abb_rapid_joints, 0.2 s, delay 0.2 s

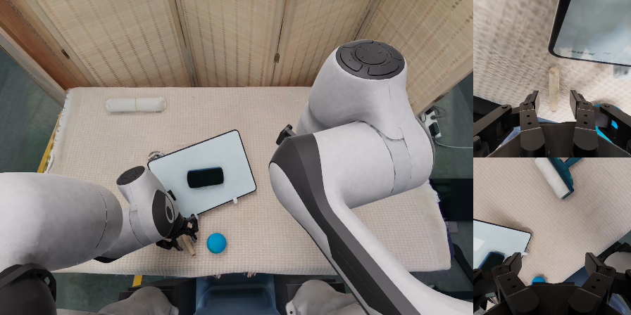R joints 16 -41 -3 -151 -2 110 14, 324 -176 332, -1 0 -100, -70 -71 1, 80. L joints -8 2 -11 -170 -39 147 -58, 194 139 29, -40 -23 -89, 51 -86 -1, 40. Camera 130 -30 870, 38 0 -92, -4 -100 -1
T_ROB_R: MoveAbsJ [16.0,-40.8,-2.7,-151.2,-1.9,110.2,14.3], vmax, fine, tool0;
T_ROB_R: g_MoveTo 79.9;
T_ROB_L: MoveAbsJ [-8.2,2.0,-10.8,-169.6,-38.5,147.1,-57.6], vmax, fine, tool0;
T_ROB_L: g_MoveTo 39.8;

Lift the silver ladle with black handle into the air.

T_ROB_R: g_MoveTo 80.4;
T_ROB_L: MoveAbsJ [-6.6,-4.8,-9.0,-169.8,-31.8,141.5,-55.7], vmax, fine, tool0;
T_ROB_L: g_MoveTo 39.7;
